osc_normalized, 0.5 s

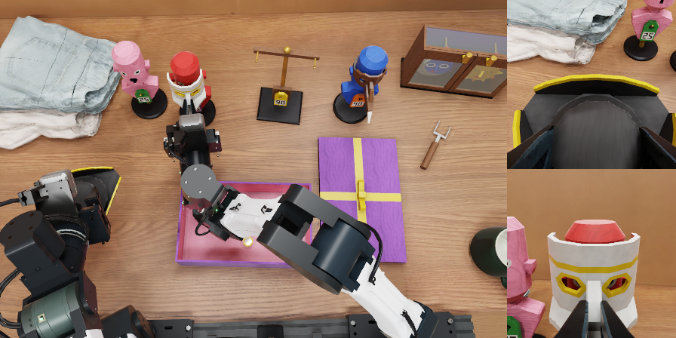R 417 145 171, 99 11 10, 11 -99 -1, 9. L 233 321 203, 81 16 -57, 20 -98 1, 52. Camera 34 33 899, 33 -1 -94, -2 -100 0

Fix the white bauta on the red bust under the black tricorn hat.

[0.036, 0.000, -0.001, 0.000, 0.000, 0.000, 1.00, 0.000, 0.000, 0.000, 0.000, 0.000, 0.000, 0.76]
